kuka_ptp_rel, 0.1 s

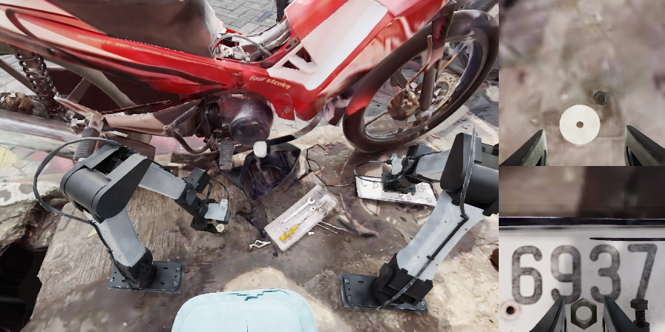R joints -23 123 60 -10 -1 -17, 373 -480 35, 29 -10 -95, -11 -99 7, 26. L joints -24 106 34 -14 27 70, 187 163 48, -13 -44 -89, -99 11 10, 51. Camera -80 -6 834, 55 7 -83, 7 -100 -4

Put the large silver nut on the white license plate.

R: PTP_REL {A1 0.07, A2 -1.84, A3 -0.12, A4 -1.81, A5 -0.53, A6 0.49}
R: GRIP(26.6)
L: PTP_REL {A1 -0.15, A2 1.03, A3 -0.17, A4 1.27, A5 -0.02, A6 -0.21}
L: GRIP(52.5)
